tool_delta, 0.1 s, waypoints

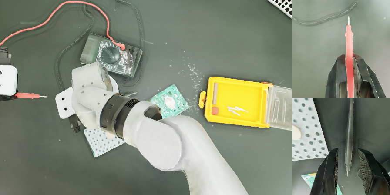R -87 696 116, 6 100 0, -30 1 95, 23. L -265 631 119, 38 92 -1, 0 -1 -100, 7. Camera 714, -2 98 17, 100 2 0

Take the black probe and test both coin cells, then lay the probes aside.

R499502504499499501499 L500499499500501501493
